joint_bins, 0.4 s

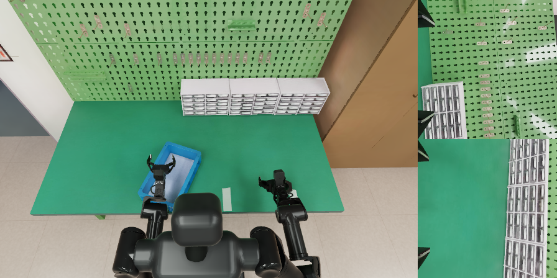R joints 19 -34 -10 -113 -35 34 2, 483 -381 119, 87 10 -48, 11 -99 0, 107. L joints 10 2 -4 -111 -6 1 5, 541 206 277, 98 1 19, 3 -100 -9, 107. Camera -161 -39 1403, 57 0 -82, -1 -100 0

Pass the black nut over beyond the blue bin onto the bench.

130 115 115 138 119 144 139 255 128 128 128 128 128 128 128 255
